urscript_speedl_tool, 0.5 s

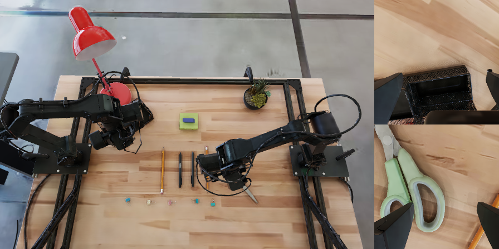R 140 988 248, 0 100 0, -95 0 -32, 60. L -244 917 363, 1 100 1, -87 1 -49, 79. Camera 1029, 0 91 41, 100 0 0

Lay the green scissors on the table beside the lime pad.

speedl(in_tool([0.071, -0.085, 0.009, 0.00, 0.01, -0.57]), a=5) # right
rq_move(61) # right
speedl(in_tool([0.000, 0.000, 0.000, 0.00, 0.00, 0.00]), a=5) # left
rq_move(0) # left
